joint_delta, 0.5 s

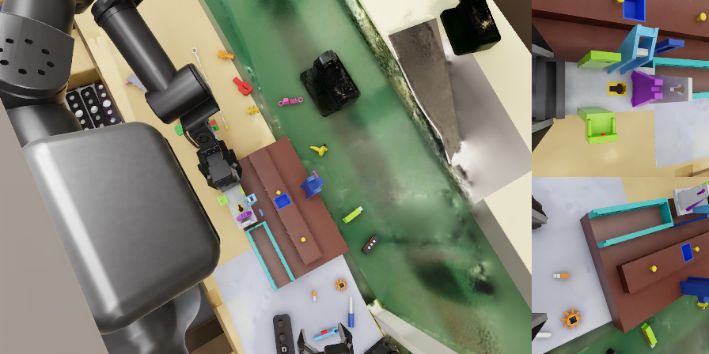R joints 65 -53 -27 -123 -8 9 50, 200 -331 151, 20 55 -81, 94 -34 0, 83. L joints -51 66 -107 -136 25 39 -10, 168 115 99, -2 -49 -87, -100 4 0, 56. Camera 192 -67 973, 8 16 -98, 88 -48 0

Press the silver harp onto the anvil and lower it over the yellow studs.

R500500500500500500500499 L508491497516495489504487
